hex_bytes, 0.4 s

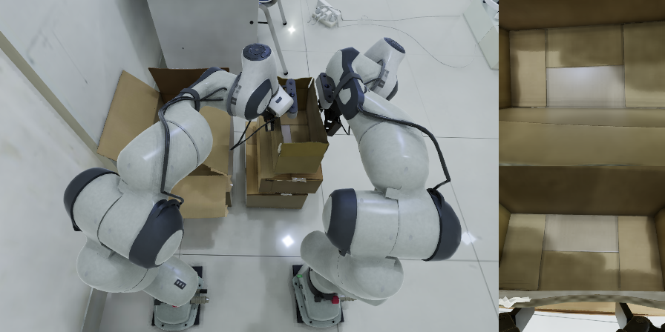R 254 806 594, -37 93 -4, -4 2 100, 88. L 92 802 590, 19 98 9, 2 9 -100, 1. Camera 1165, 2 88 47, 100 -2 0

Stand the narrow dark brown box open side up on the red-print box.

7D480489F7FE8027F40007B98108957F6803807FED
